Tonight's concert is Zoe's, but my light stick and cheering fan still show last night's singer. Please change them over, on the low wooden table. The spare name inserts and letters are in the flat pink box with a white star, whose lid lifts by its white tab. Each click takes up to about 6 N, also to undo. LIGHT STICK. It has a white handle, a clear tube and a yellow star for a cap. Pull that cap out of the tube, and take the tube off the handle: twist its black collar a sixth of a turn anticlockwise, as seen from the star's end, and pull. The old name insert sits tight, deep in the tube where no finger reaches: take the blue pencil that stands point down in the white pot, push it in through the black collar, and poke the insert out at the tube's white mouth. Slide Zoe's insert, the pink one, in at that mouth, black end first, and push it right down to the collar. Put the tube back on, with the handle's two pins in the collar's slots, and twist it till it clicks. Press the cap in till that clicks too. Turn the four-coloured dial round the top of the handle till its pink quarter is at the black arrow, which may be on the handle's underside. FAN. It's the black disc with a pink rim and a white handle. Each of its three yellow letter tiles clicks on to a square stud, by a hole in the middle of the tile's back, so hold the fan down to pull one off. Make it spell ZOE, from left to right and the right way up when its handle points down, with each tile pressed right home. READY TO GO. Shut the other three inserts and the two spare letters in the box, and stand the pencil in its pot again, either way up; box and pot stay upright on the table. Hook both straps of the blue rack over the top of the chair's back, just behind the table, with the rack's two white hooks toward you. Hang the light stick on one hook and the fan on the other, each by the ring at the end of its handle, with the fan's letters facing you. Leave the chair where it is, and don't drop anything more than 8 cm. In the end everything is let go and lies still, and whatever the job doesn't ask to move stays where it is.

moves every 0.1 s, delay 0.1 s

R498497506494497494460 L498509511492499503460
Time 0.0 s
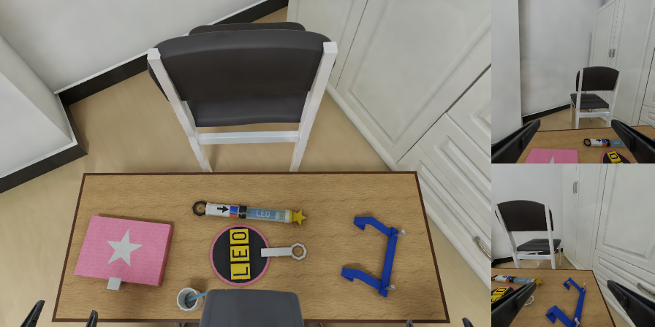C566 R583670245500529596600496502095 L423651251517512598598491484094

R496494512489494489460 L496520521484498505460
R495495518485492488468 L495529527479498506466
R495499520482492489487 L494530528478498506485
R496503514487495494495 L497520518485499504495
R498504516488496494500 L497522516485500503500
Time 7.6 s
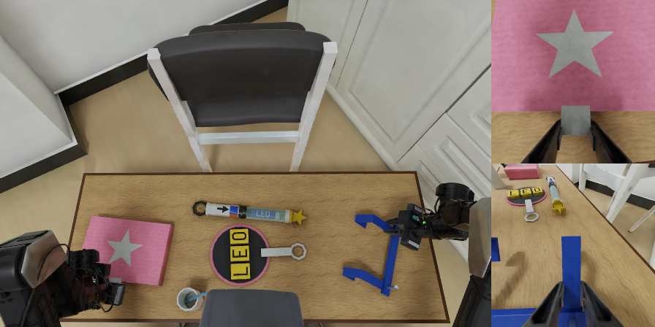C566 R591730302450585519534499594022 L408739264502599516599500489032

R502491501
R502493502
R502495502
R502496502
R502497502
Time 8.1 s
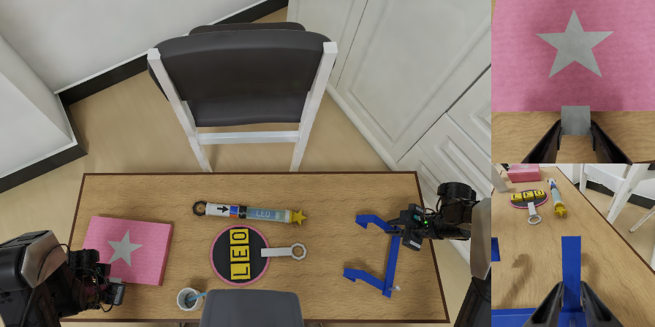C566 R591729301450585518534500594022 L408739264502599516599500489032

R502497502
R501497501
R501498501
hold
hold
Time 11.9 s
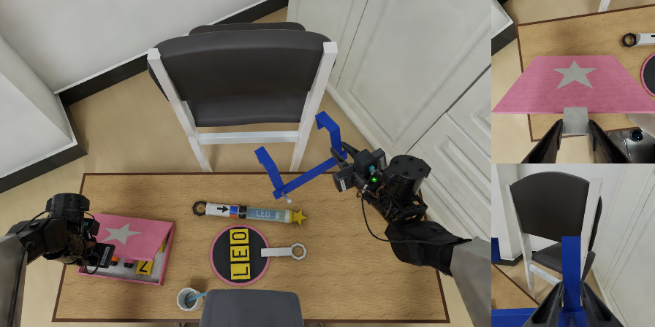C566 R545663332462534586588484545022 L411705279501600501599499488032

R465472505507506507490 L499492516
R464474504507506507490 L499497510
R463473504507506507490 L498499506
R462473502507506507490 L498498506502499501514
R461474501507506506490 L498498506502499501513
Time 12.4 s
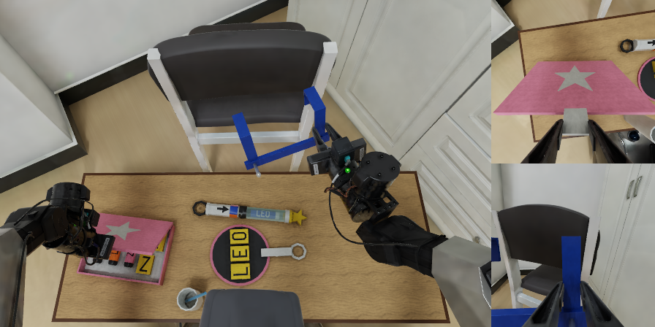C566 R534649336474519595595487528022 L411703283500600501599500488034

R461474500507506506490 L498500503501499500508
R463474500507507506490 L497499491505499500500
R464473499508507506490 L496497482510499500500
R465474499508507506490 L496494472511499500500
R472475506506506505490 L497507476511499499500
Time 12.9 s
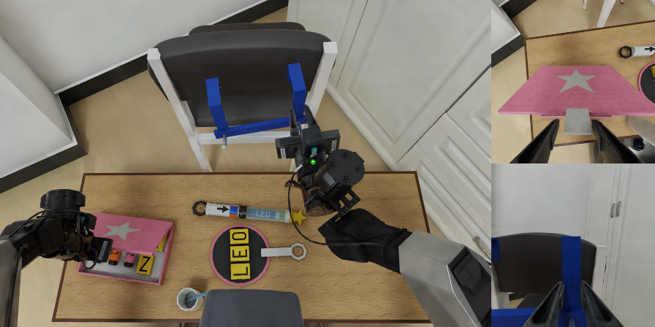C566 R521634338489504599599492511022 L410702282501599511599501488044

R478476513504505504490 L498523478510500498500
R487484513502504503490 L499525480505500499500
R494485517502502503490 L501523496506499499500
R498485523501501502490 L504525514510500498500
R501489517 L505510517505500498500
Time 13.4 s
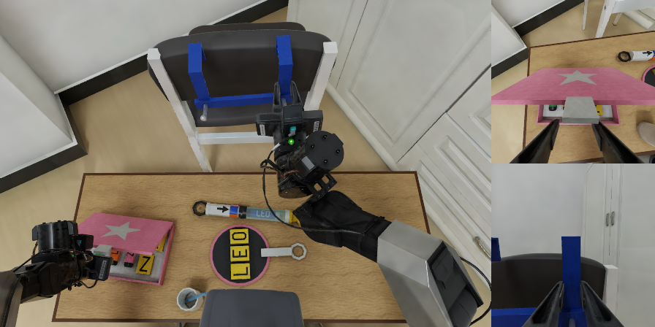C566 R515624344495499600600496505022 L409709280503595532599501488044

R502496508 L504493516
R500501502 L502480522499500500500
L501481526499500501500
L502485525496500501500
L503488530496500500500
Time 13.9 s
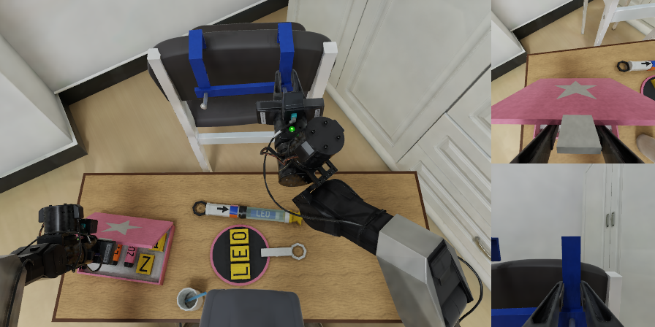C566 R516622347496498600600496504022 L411705290504596528599500488044

L503492531496500500500
L503495531496500500500
L503498532496500500500
L503500530496500501500
L502501526497500501500
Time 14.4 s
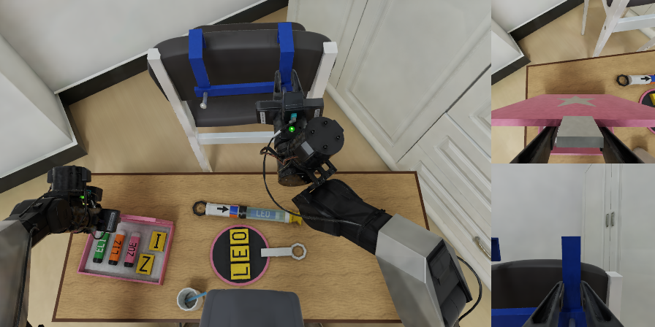C566 R516622347496498600600497504022 L413701303503597524599500488044

L502502520497500500500
L501502511
L501502509
L501500510
L501500511
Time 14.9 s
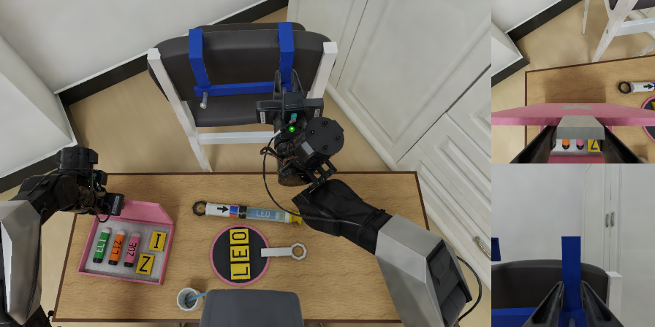C566 R516621347496498600600497504022 L414701311503598521599500488044

L500500509
L500500508
L500499509
L500499509499499501500
L500500506
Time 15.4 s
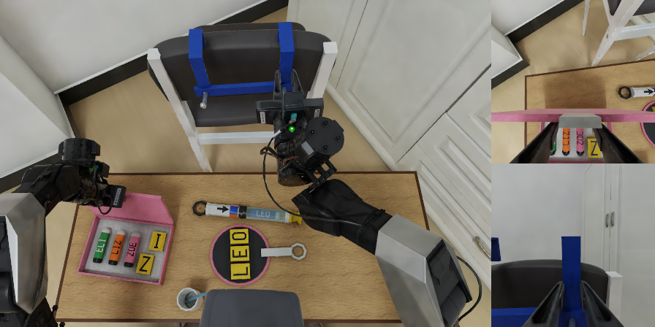C566 R516621347496498600600497504022 L414700315503598520599500488044

L500501504
hold
hold
hold
hold
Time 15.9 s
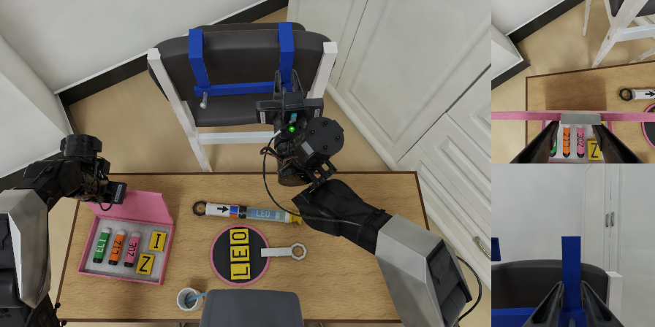C566 R516621347496498600600497504022 L414700316502598520599500488044

R497507511
R493515522500501499490
R493515528
R493516528499500498490
R497509521
R501505515500500500490
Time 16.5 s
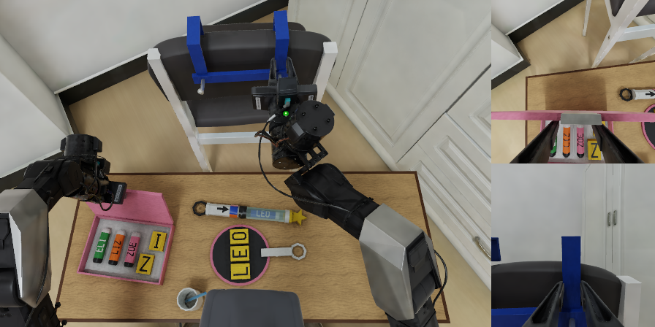C566 R514623356497497600600498503022 L414700317502598520599500489044

R501510509
R501515505
R501518504
R500517504
R500514503
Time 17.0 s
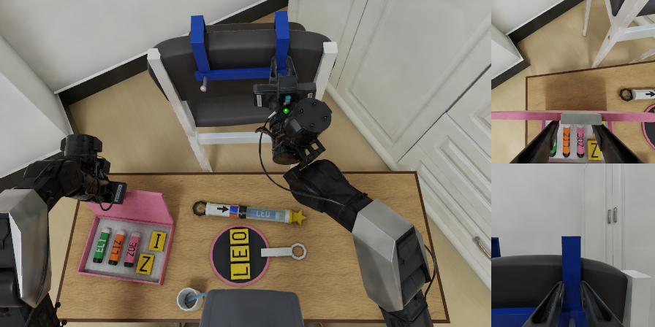C566 R515628360497496600600498503022 L414700317502598520599500489044

R500509502
R500507502
R500507502
R500509502
R500510502
